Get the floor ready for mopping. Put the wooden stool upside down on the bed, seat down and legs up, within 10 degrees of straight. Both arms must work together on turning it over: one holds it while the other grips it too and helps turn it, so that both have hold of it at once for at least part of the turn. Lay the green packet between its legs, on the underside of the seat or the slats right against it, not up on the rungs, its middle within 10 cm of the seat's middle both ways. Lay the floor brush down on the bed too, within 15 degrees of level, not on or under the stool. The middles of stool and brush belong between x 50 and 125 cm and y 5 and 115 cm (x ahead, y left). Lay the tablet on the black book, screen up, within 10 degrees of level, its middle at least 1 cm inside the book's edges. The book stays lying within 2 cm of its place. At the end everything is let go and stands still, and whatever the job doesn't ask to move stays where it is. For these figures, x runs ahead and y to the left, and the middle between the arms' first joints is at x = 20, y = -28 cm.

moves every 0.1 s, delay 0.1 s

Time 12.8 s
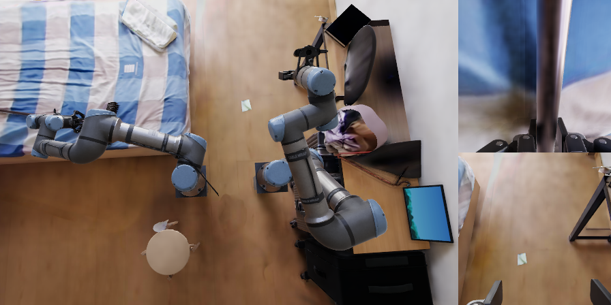C580 R562760375497586550600500506088 L285912369551582524511466593039

L499498500500500500509
L499498501
L499498501
hold
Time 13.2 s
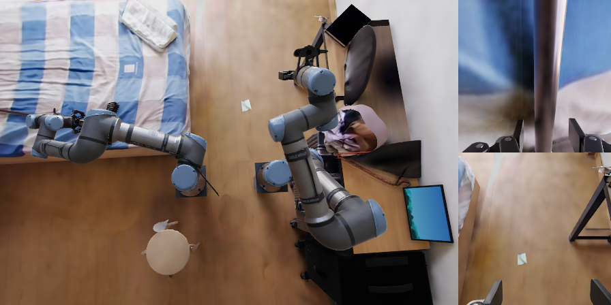C580 R562760375497586550600500506088 L285911369551582524511466593048

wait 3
R509499495500505501500 L500487500
R519499491499510502500 L500473500
R536498482498520505500 L501449497
R550497476497527506500 L501428495499499500500
R563495469497535508500 L504418477497497499500
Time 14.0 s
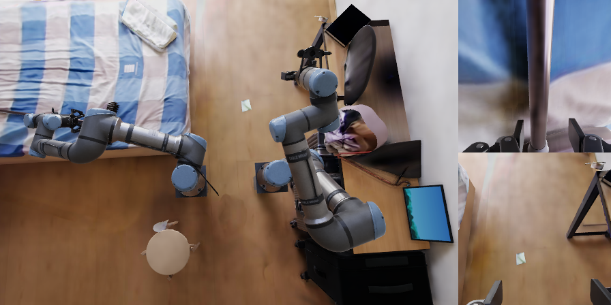C580 R566760373499587550600502498088 L285906369551582524510466593048

R572494465497539509500 L508413459495494498500
R577494462496542510500 L512425435492491496500
R580494460496544510500 L516439416490488495500
R580494458496545511500 L519453403488486494506
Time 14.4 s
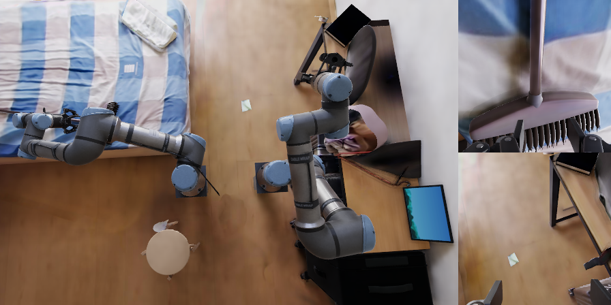C580 R583759365508588546594508468088 L287887361552582523506469595048

R581494458496545511500 L521463395487485494506
R580495456497545511500 L522469390486484494508
R579495454498545511500 L523472388486484493508
R578496451499545512500 L523473388486484493507
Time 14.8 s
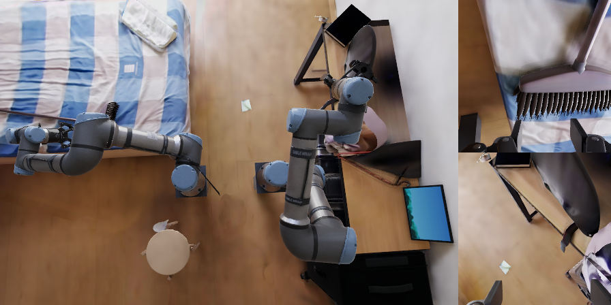C580 R605757354517591537571515432088 L292876333554582521491481598054

R576497448500545513500 L523474387486484493500
R574498445501544514500 L524474387486484493505
R572499442502544514500 L524475387485484493500
R570500438504543515500 L526476388485484493505
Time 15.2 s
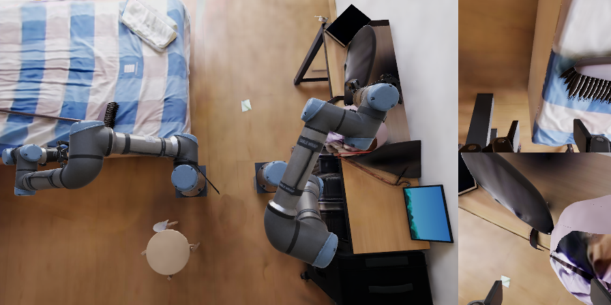C580 R623757342519593530540521411088 L297870306556581519477493597059

R568501435505543516500 L528476388485483493500
R565502431507543517500 L532478389485483493505
R563503429508542518500 L535480389485483493500
R560504425510541519494 L540482391485482492505
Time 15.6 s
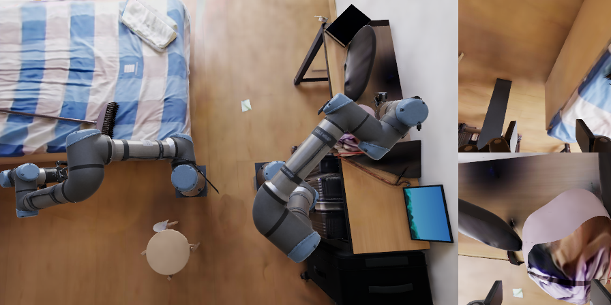C580 R637757329518594528507527404088 L303866283558580517466505594062

R558506422512541520494 L543484392484482492505
R554507419514540520490 L548486393484482492506
R552508416515539521490 L551488395484482492505
R549509413517538521491 L556491397484482492500
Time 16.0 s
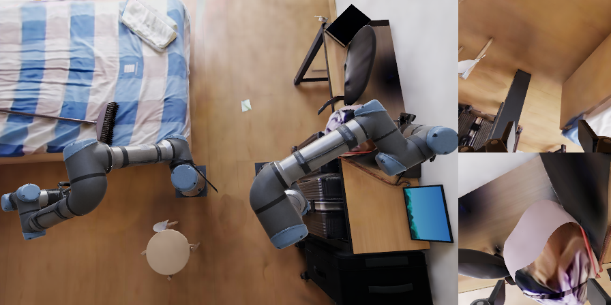C580 R653759308511594532466534412081 L314862254561578515452522585067

R546509411518537521492 L559493399483481492500
R543510408520537521491 L564496401483481492500
R541511406522536520492 L567498404483481492500
R538512404523536520491 L571501407483481492500
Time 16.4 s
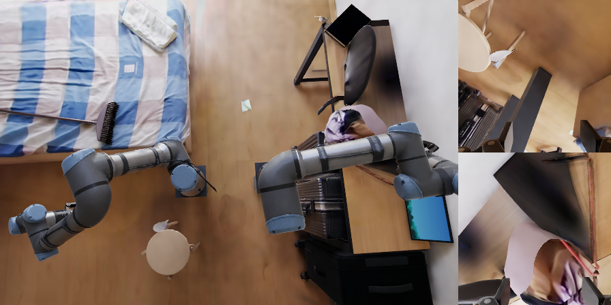C580 R663761290507591542439537430074 L327861233564576515442534574070

R535513402524535519492 L574503409483481492500
R533513401525535518492 L578505413483481492500
R532514400526535518493 L581507415483481492500
R532514399526535518492 L584509419483481492500
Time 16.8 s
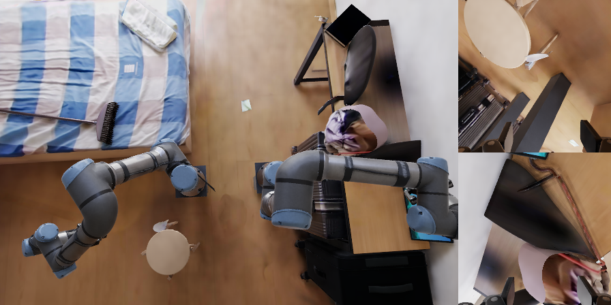C580 R673764264508581559414535463065 L346862208567573515434550557070

R532514399526534518493 L587511422483481492500
R532514398526534518491 L589514425483481492500
R531514398526534518492 L591515428483481492500
R531515398526535518491 L592516429483481492500
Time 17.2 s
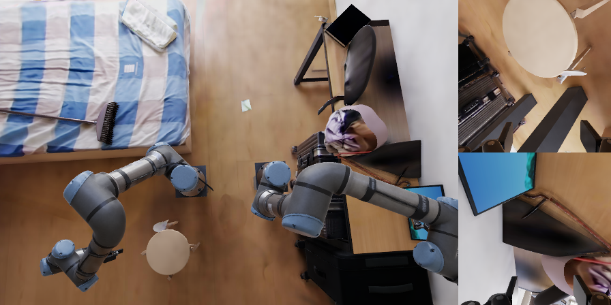C580 R680767243514570570404527492059 L364864192569570515431560540070

R531515398526535518492 L593517430483482492500
R533517398526535518492 L593517431483482492500
R535519399525534518492 L593518432484482492500
R545531408523532520493 L588518437485483492500
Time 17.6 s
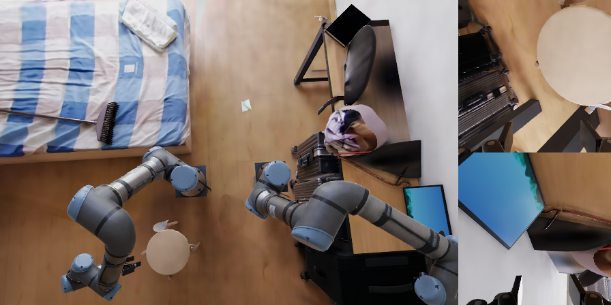C580 R688771219526557578404510525050 L386868175571568516430568520070

R555542417520529521494 L582516441486484493500
R560551439515522520500 L567513452489487494500
R562557458510516519500 L554511462491489495500
R553551476505509515500 L536507475494493497500
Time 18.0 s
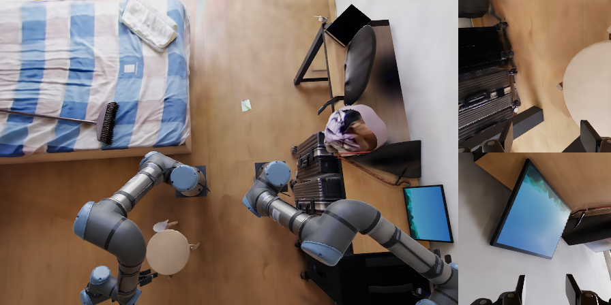C580 R700780199536549579412489547044 L405872161573566518433574503070

R544544488503505512500 L522504484496495498500
R530530496501502508500 L512502491498497499500
R519519499500501505500 L506501496
R511511500 L503501498
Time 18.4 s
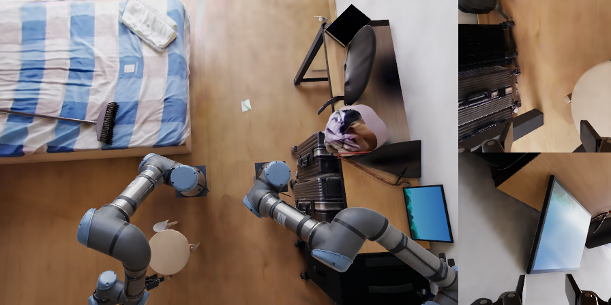C580 R712791195536550579417477552044 L412873156573565519434575497070

R506506500 L502500499
R503503500
R501502500
hold
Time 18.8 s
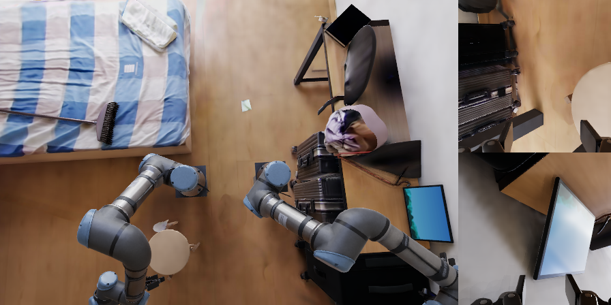C580 R713792195535551579418476552044 L412873156573565519434575496070

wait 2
R500511503
R499522506499500502500
R498536511498499503509
R497546514497499504509
R496550518497498505515
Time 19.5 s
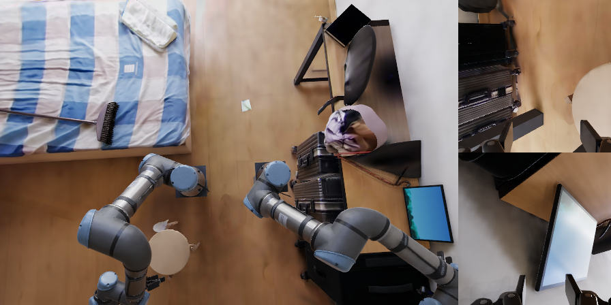C580 R713798196534552578418476552044 L413873156574565520434575496070

R496552521497498505515
R496544528498499504508
R496535533498499503506
R497525539
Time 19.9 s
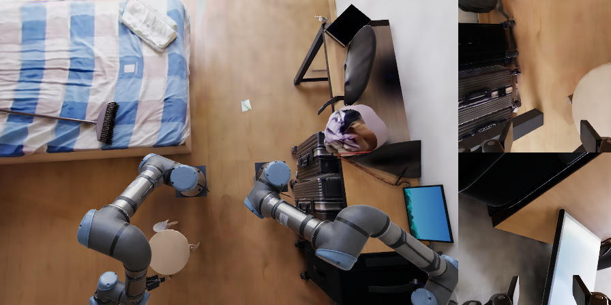C580 R712809201531555578418474551058 L413873156574565520434575496070

R497517542
R497511540
R497507537
R494503527501499501500
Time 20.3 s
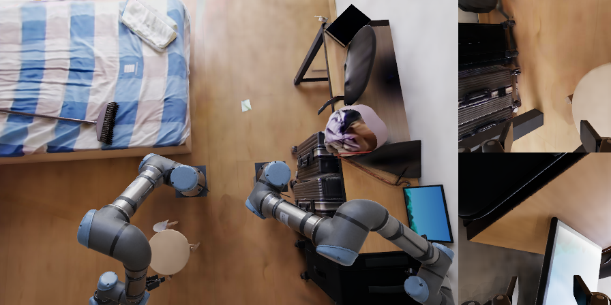C580 R711815211530556577418473551059 L413873156574565520434575496070

R491501517502497503500
R488499509504496505492
R486497504504495506492
R485496501505494506488
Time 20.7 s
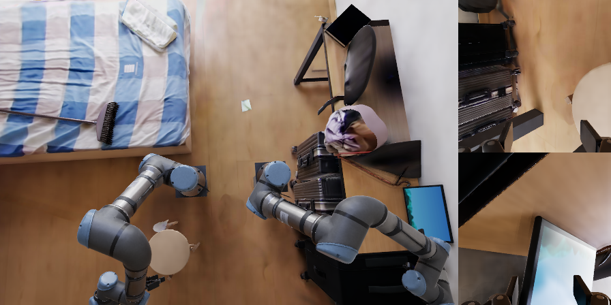C580 R709815215527555579418471549059 L413873156574565520434575496070

R484497499505493507488
R483497498505493507490
R482497498505493507491
R482497498505493508490
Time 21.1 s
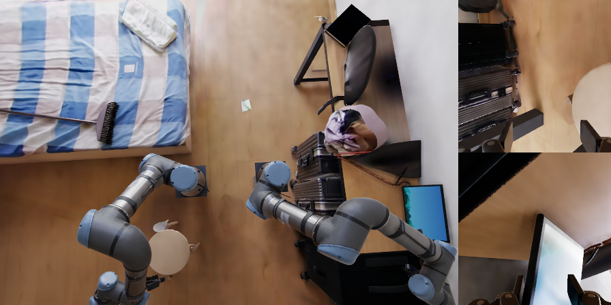C580 R705814215519553582417463543047 L413873156574565520434575496070

R481496498505493508491
R481496498505493508489
R481496497506492508490
R480496497506492508489
